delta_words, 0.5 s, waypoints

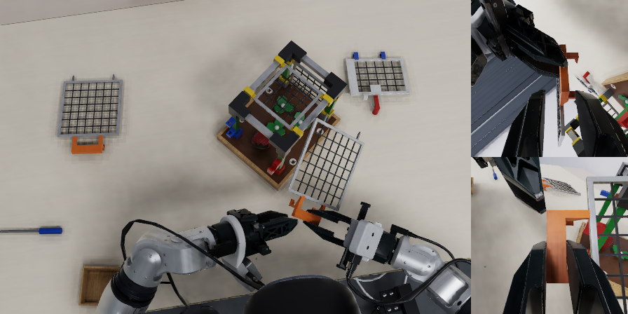R 123 821 145, -90 16 41, 37 -22 90, 15. L 79 798 138, 86 40 31, -50 76 41, 24. Camera 938, 0 96 29, 100 0 0

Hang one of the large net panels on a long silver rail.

R tipaway 0 close 15 L right 19 down 15 away 9 tipleft 1 close 1
